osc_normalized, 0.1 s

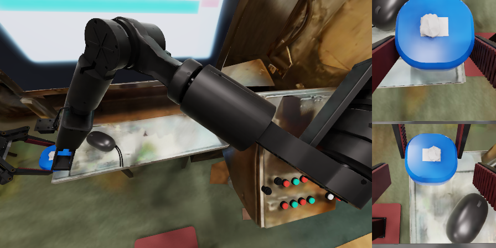R 490 219 123, 1 58 -81, 100 0 1, 85. L 489 268 77, -1 -57 -82, -100 0 1, 73. Camera 293 -39 544, 47 -18 -86, -19 -98 10

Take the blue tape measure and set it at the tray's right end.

[0.000, 0.000, 0.000, 0.000, 0.000, 0.000, -1.00, 0.004, -0.029, 0.050, 0.000, 0.000, 0.000, -0.36]
